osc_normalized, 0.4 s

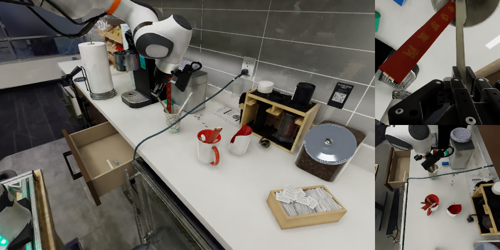R 608 94 383, -5 50 -86, -82 -52 -25, 13. Camera 245 -581 722, 52 65 -55, 78 -62 1

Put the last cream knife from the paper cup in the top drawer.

[-0.050, 0.027, 0.123, 0.000, 0.000, 0.000, 1.00]
